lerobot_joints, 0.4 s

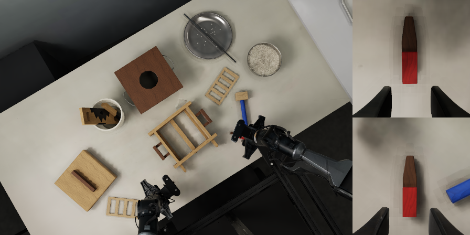R joints 27 67 -24 7 42 -15, 151 -208 69, 14 10 -99, 59 -81 0, 33. L joints -25 72 -28 -9 49 56, 132 185 60, -1 -11 -99, -99 -13 2, 33. Camera 247 52 1331, 8 -5 -100, -52 -86 0
{"right_j1.pos": 27.2, "right_j2.pos": 67.3, "right_j3.pos": -24.1, "right_j4.pos": 6.8, "right_j5.pos": 42.5, "right_j6.pos": -14.9, "right_grip.pos": 34, "left_j1.pos": -25.0, "left_j2.pos": 72.0, "left_j3.pos": -28.4, "left_j4.pos": -9.3, "left_j5.pos": 48.5, "left_j6.pos": 56.2, "left_grip.pos": 33}

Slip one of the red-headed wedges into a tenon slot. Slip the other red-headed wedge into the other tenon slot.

{"right_j1.pos": 27.3, "right_j2.pos": 67.9, "right_j3.pos": -23.7, "right_j4.pos": 6.5, "right_j5.pos": 43.8, "right_j6.pos": -15.6, "right_grip.pos": 34, "left_j1.pos": -24.6, "left_j2.pos": 71.3, "left_j3.pos": -28.5, "left_j4.pos": -10.7, "left_j5.pos": 48.0, "left_j6.pos": 58.1, "left_grip.pos": 34}
